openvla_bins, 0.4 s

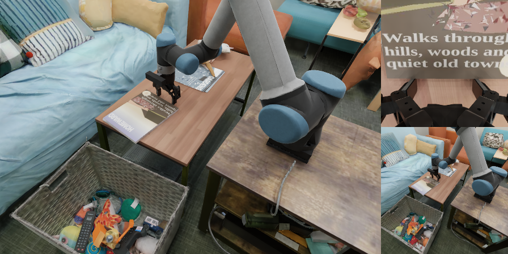R -112 -132 1116, -6 70 71, -79 -47 39, 85. Camera 725, 7 -70 -71

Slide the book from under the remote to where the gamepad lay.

128 127 128 128 128 128 255
